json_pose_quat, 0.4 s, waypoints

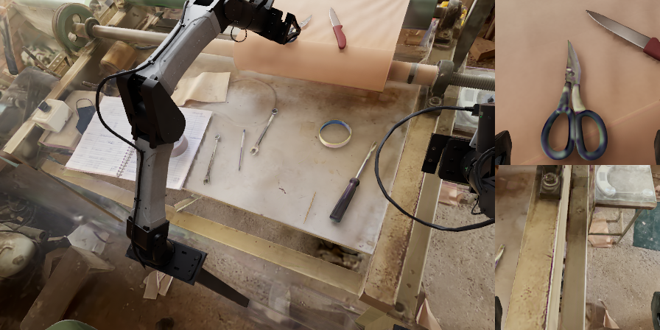R 328 -257 197, 73 0 -68, 1 -100 1, 98. L 603 175 233, 69 -33 -64, -43 -90 0, 95. Camera -51 -98 700, 42 36 -83, 37 -91 -21
{"right": {"position": [0.328, -0.257, 0.197], "rotation": [0.003, 0.917, 0.006, 0.399], "gripper": 0.098}, "left": {"position": [0.603, 0.175, 0.233], "rotation": [0.093, 0.882, -0.202, 0.415], "gripper": 0.095}}

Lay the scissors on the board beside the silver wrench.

{"right": {"rotation": [0.002, 0.919, 0.012, 0.394]}, "left": {"position": [0.622, 0.169, 0.207], "rotation": [0.103, 0.877, -0.215, 0.416], "gripper": 0.096}}
